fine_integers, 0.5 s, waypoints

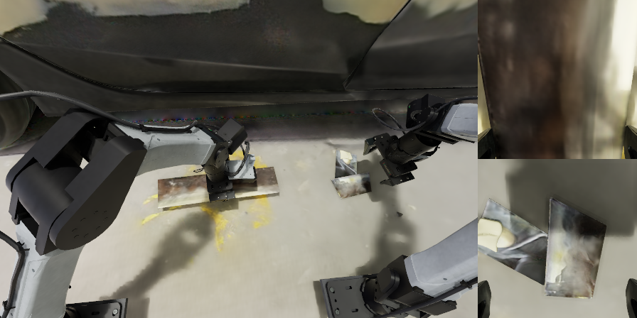R 313 -455 102, 9 -4 -99, -97 -23 -8, 93. L 308 -3 46, 2 -14 -99, -100 -7 -1, 88. Camera 57 2 670, 47 -8 -88, -8 -100 5
31322,-45495,10161,-24325,19353,-1498,9337,30827,-349,4575,22275,-20742,1705,8833

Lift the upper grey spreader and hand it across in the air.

30508,-45303,6964,-23379,20428,475,9769,30565,-441,2727,21370,-21312,1557,8419
